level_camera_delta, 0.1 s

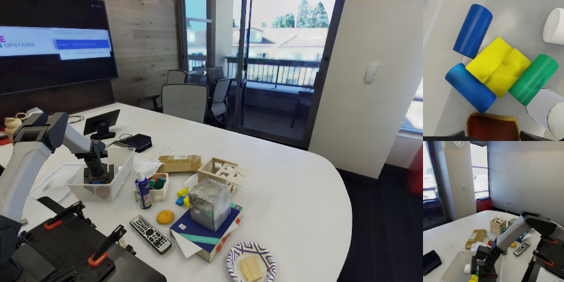R -518 636 766, -14 93 33, 93 1 36, 74. Camera 654, 0 44 90, 100 0 0

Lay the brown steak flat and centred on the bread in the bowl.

R501503496499501500500
